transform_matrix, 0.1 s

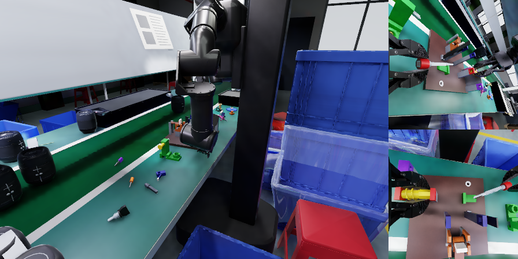R 120 -70 112, -18 23 -96, 98 12 -16, 24. L 44 200 79, 54 -72 -44, -84 -41 -35, 26. Camera -341 1039 533, 40 -83 -38, -90 -43 0
right matrix: -0.081 0.980 -0.184 0.120 0.966 0.123 0.227 -0.070 0.245 -0.159 -0.956 0.112; gripper: 0.024
left matrix: -0.069 -0.839 0.540 0.044 -0.562 -0.415 -0.715 0.200 0.824 -0.353 -0.443 0.079; gripper: 0.026

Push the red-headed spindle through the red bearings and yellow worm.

right gripper: 0.000
left matrix: -0.313 -0.806 0.502 0.072 -0.581 -0.255 -0.773 0.153 0.751 -0.533 -0.389 0.095; gripper: 0.000
